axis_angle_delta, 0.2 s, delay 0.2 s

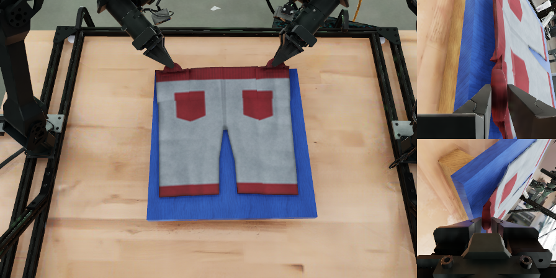R 194 -121 112, -62 61 -49, -63 -1 77, 12. L 183 140 116, -57 -66 -49, -62 -5 78, 11. Camera -309 22 801, 39 2 -92, 2 -100 -2

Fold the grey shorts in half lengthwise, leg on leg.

right position: 0.1 0.0 -0.3; rotation: -0.09 0.92 0.38 0.2; gripper: 0.0
left position: 0.1 0.0 -0.3; rotation: -0.24 0.97 -0.06 0.5; gripper: 0.0
